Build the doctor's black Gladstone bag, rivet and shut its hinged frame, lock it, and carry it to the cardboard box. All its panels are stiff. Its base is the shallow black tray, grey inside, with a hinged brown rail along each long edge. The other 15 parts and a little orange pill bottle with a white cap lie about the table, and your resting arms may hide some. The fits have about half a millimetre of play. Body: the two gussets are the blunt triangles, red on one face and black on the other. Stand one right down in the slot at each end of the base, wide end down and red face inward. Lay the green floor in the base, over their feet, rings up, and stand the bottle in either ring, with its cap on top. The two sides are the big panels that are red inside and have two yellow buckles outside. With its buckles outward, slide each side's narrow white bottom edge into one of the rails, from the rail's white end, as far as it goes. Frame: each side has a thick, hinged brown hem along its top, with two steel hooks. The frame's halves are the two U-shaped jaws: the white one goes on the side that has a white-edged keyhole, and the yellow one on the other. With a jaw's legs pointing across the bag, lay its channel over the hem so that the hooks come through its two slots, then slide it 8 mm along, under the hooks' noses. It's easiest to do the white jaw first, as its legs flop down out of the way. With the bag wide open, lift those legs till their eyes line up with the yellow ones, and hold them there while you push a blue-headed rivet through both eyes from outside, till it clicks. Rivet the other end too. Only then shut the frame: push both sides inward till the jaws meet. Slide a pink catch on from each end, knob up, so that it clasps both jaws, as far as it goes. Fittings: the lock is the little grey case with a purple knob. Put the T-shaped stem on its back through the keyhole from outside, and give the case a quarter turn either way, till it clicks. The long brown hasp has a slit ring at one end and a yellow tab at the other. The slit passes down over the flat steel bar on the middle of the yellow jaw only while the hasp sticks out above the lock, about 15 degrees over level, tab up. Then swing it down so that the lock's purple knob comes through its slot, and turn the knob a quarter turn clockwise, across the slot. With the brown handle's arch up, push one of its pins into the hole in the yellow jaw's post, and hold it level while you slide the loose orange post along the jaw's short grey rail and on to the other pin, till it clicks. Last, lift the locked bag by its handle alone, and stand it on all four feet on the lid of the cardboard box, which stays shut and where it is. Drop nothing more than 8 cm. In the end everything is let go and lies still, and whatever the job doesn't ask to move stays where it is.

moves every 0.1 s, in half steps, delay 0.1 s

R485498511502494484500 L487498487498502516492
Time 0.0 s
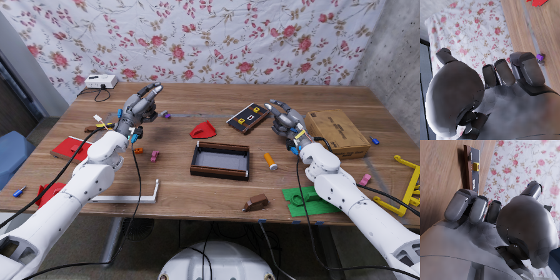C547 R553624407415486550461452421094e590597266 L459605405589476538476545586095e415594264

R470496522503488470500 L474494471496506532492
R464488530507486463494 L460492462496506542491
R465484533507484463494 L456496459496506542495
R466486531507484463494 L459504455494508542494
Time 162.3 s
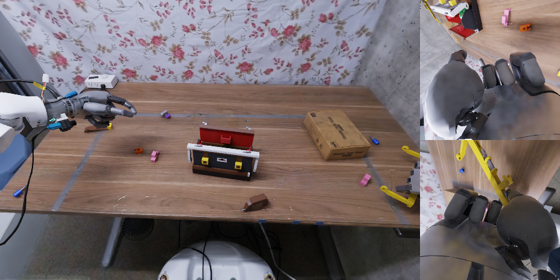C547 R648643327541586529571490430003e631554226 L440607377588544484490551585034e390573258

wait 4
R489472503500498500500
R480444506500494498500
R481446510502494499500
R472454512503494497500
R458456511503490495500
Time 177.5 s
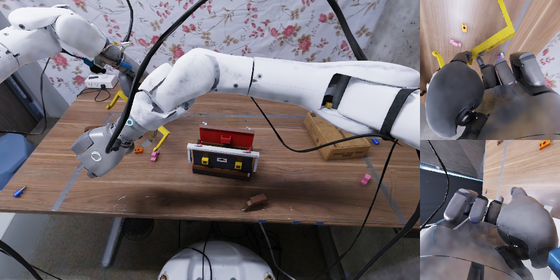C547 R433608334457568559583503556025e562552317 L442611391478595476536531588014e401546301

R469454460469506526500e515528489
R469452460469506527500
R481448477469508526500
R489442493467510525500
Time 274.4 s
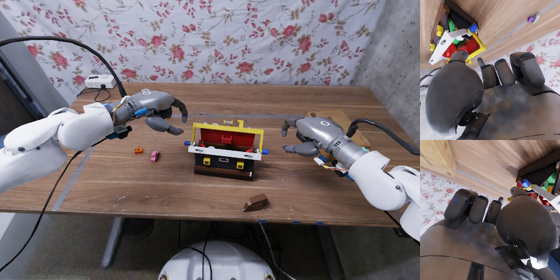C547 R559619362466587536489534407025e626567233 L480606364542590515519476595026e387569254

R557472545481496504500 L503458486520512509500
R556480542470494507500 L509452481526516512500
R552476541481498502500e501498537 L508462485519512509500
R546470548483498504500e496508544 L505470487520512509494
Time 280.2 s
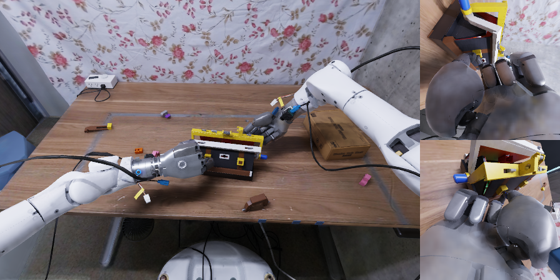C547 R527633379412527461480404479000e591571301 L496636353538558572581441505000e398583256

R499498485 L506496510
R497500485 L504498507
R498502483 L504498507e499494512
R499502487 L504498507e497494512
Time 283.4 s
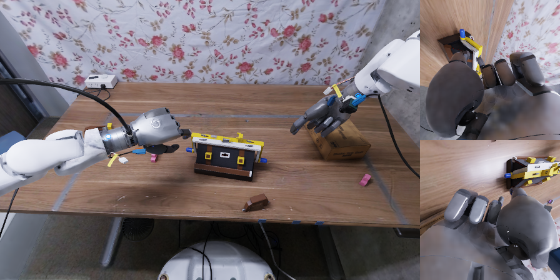C547 R566617367431568473448429453024e622557279 L477619359521583552566449554023e385566252

R548504481510498486507 L480498507488490499507e501506494
R556508474512498484507e529470449 L472502512484486498507e503508495
R573510470513498480500e533464438 L470500515482484496500
R553508478508500485500 L481500510488490497500
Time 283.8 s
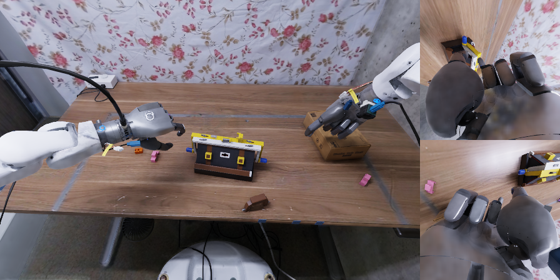C547 R577616364439577479442439446029e627553270 L472619361518588545561454565029e385565252

R549516477508500485508 L482506508488490497508
R554522474510498484508 L475512510482488496508
R570526467511498480505 L467512517480484497500
R548524472505498487500 L478506513490490498500e506514501
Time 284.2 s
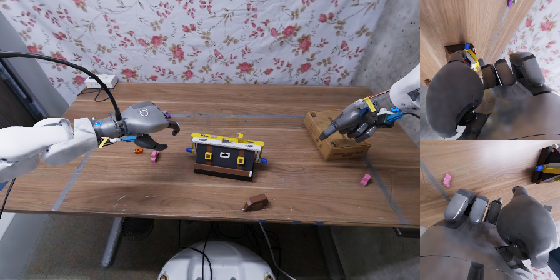C547 R590618361449585488435453441036e631548259 L466621363516593534553463576036e385566253

R546532470503498486507e504506456 L483510512490490498507e508518500
R553536469508498485507e501522445 L476520513482486496507
R558546463510500484500 L470526513481484495500
R536548461502500490500 L483512512488490497500
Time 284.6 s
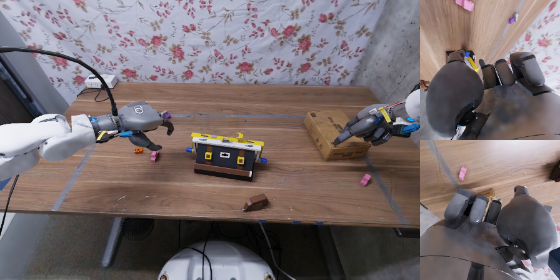C547 R601621358459591495431465437042e632548250 L461624365515595526545470584041e386567253

R536548461500500490507 L483518512488490497507
R548542470508498485507e493544445 L478528513484488496507
R559546469510498484500e490552432 L472536516481484495500
R528542468503500495500 L485522513488490497500
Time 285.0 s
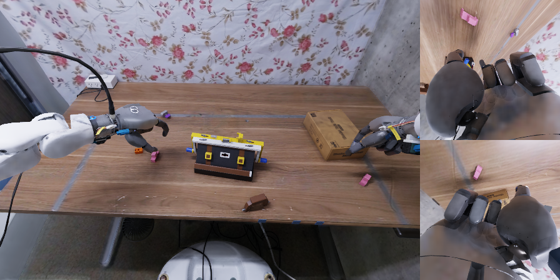C547 R609626355468595499429475434048e632552242 L457629367514597518539477589047e387569255

R532542471504502493507 L485520513488490497508
R550536479510500486507 L478528513484486496507
R556542472510500486500 L472534516482484496500
R540538472504500491500e489522458 L483522512488490497500
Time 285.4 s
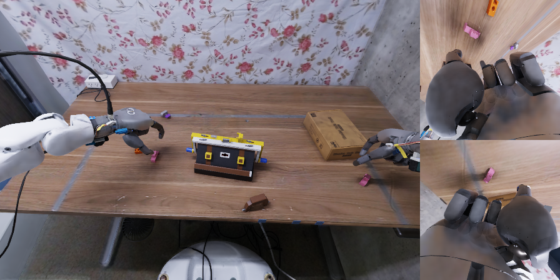C547 R619633351477597506427487433054e630557232 L451635370515599508529488595053e389571258

R532532477504500493507e490520465 L487516511490492498508
R528526484506500493507 L489516512490492498508
R529526482504500493500 L489518510492492498500
R524520485503500495500 L494512509494494499500
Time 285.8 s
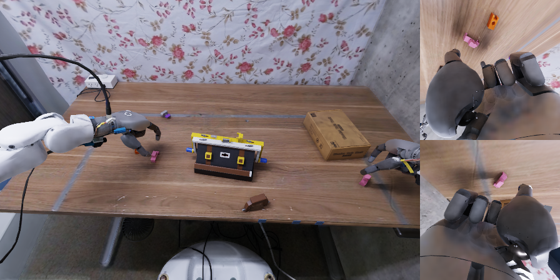C547 R624638348482598509427493432060e629560226 L448639371515599503524494597060e390572259

R519514488503500495500 L495510505495496497500
R517512490 L495508505495496497500
R512512493503500497500 L497508505
R514510495 L499506504496498499500
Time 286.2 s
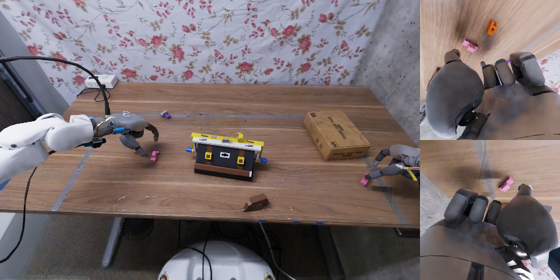C547 R628640346486598512427497432060e628560223 L446641372516599499520498598060e391573261

R512512493503500497500 L499506504496498499500
R513512491 L497506503496496499500
R508510494 L500504502
R503506497
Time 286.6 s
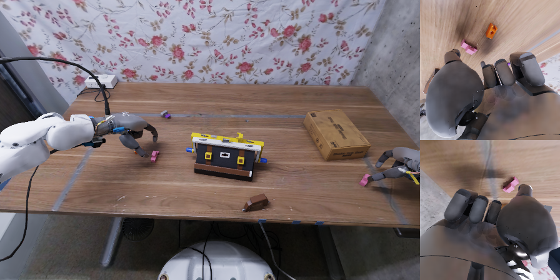C547 R630642345487598513426499432060e627561222 L445642373516599497518500598060e392573262

L504502501
L504502501
hold
hold
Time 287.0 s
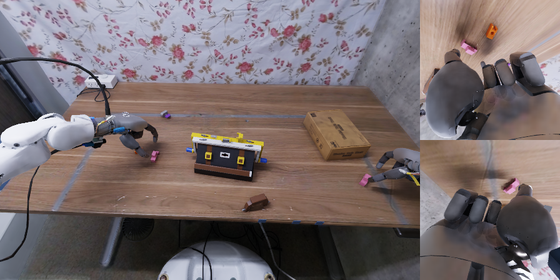C547 R631642345487598513426499432060e627561222 L446642373517599497518500598060e392574262

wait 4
R497516503 L504518499
R495532505500498498500 L506532499500502500500
R493536502 L509536498
R495528505 L508528502
R497520505 L506522501
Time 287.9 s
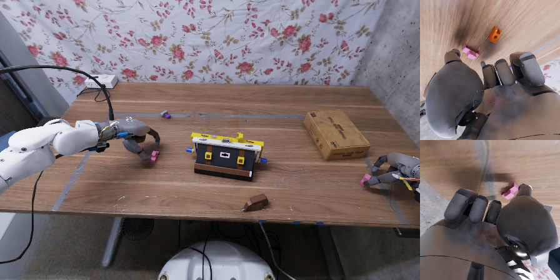C547 R629648345488598513427500432060e627563223 L446648373517599497519500598060e394576263

R499516506 L506518501
R499512504 L504516499
R499512504 L504512501
R499512504 L504514501
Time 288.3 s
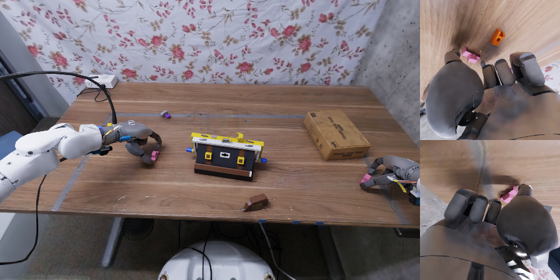C547 R629651346488598513427500432060e626564225 L447651373517599497519500598060e395577263

R499514504 L504514501
R500510502 L502512499
R500504502500500498460 L502506499500502498460
R500502500500500500460 L500502500500502500460
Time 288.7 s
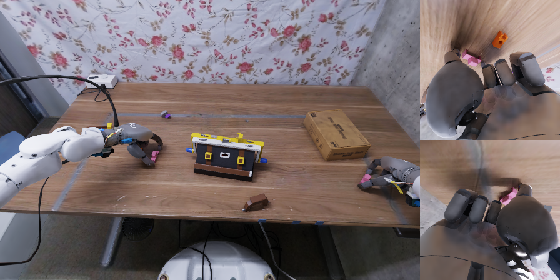C547 R629653347488598513427500431050e626565225 L448654373517598497519500598050e396578264

R500502498500500500462 L500500502500500500463
R502502499500500500464 L500498502500498500463
R500502498500502500464 L500500500500498500463
R500502498498502500464
